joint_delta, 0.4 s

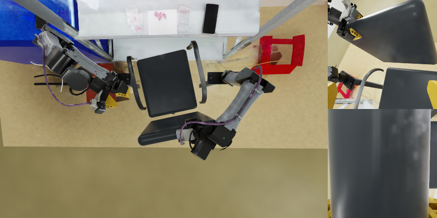R joints 145 102 104 -75 15 40, -291 -102 153, -8 38 -92, 98 21 0, 58. L joints -131 41 72 -60 -1 38, -135 203 280, -56 -67 -49, -40 74 -54, 92. Camera -123 -5 866, -8 4 -100, -1 -100 -4

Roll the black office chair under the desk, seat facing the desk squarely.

R387443452488511512460 L500487502549505502501
